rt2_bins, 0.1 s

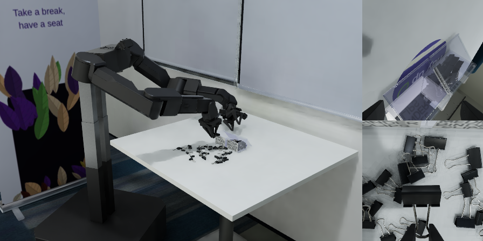R 541 18 88, 16 16 -97, 87 -49 6, 10. L 598 263 58, 40 -72 -56, 62 -24 75, 60. Camera 987 -1670 802, -32 88 -34, 94 34 0

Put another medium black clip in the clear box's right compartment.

0 130 130 129 127 122 142 254 128 128 128 128 128 128 101
